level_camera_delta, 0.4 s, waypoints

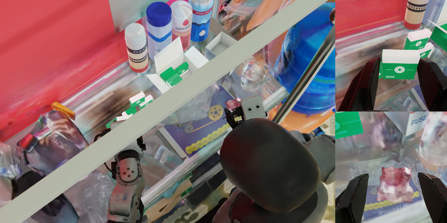R 182 925 405, -29 48 83, 94 0 34, 54. L -102 870 341, -14 37 92, 99 -2 16, 40. Camera 959, 0 92 39, 100 0 0

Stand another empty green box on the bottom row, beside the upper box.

R499500500500500500501 L490500515515466507494
